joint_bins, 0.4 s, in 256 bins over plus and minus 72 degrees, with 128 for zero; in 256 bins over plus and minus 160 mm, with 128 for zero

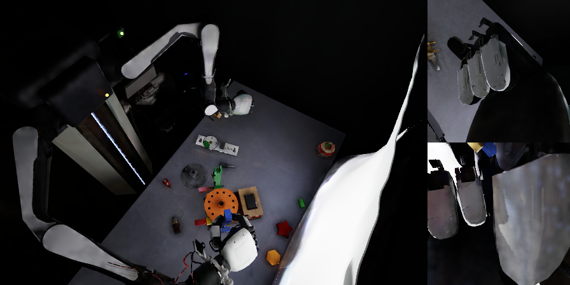R joints -9 -88 121 -86 60 65, 504 -15 234, -60 62 -50, -71 -70 -1, 17, tips 10 91 76, 10 49 81, 20 75 15, 38 74 5, 55 71 -2. L joints 70 -50 48 77 72 -38, 234 499 63, -36 43 -83, 82 58 -5, 32, tips 23 -100 76, 22 -41 77, 18 -72 14, 37 -71 3, 52 -70 -7. Camera 555 -161 951, -28 41 -87, 83 56 0

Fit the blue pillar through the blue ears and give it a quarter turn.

128 128 128 128 128 128 0 128 128 128 128 128 128 128 128 128 128 128 128 128 128 128 132 122 133 129 132 125 101 128 128 128 128 128 128 128 128 128 128 128 128 128 128 128
